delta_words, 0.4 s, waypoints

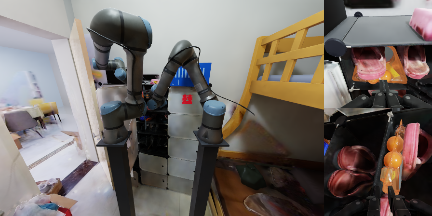R -140 214 1094, -32 38 87, -13 -93 35, 16. L -248 115 1042, 21 42 88, 97 0 -24, 0. Camera 387, 0 30 95, 100 0 0

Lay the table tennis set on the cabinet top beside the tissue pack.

R left 3 down 5 away 15 tipaway 0 close 1 L right 0 tipaway 0 open 1
